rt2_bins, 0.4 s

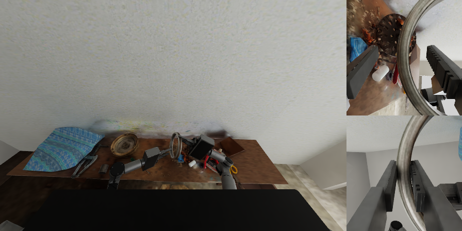R 497 -35 285, 31 90 30, -6 33 -94, 13. L 486 36 149, 53 -78 -32, 6 -35 94, 48. Base. Camera 139 1 753, 77 0 -64, 0 -100 0

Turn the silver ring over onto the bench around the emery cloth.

0 128 128 128 128 128 128 255 130 114 122 128 128 128 144 128 128 128
